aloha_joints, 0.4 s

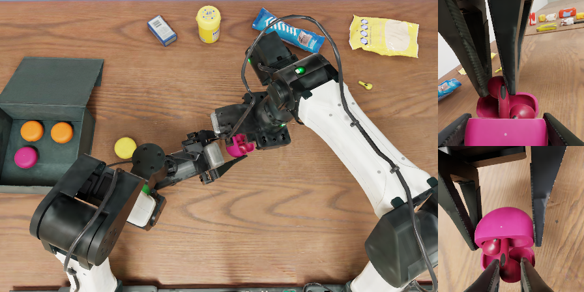R joints 28 104 92 -69 -17 -75, 308 -31 166, -2 32 -95, 97 23 6, 15. L joints -23 111 23 85 45 14, 298 -10 138, 37 -93 -2, -91 -35 -23, 49. Camera 31 31 906, 33 -1 -94, -1 -100 1
[-0.409, 1.930, 0.406, 1.491, 0.782, 0.251, 0.54, 0.484, 1.821, 1.599, -1.201, -0.295, -1.309, 0.17]

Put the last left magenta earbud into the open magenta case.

[-0.409, 1.930, 0.406, 1.491, 0.783, 0.251, 0.42, 0.499, 1.822, 1.605, -1.199, -0.301, -1.299, 0.12]
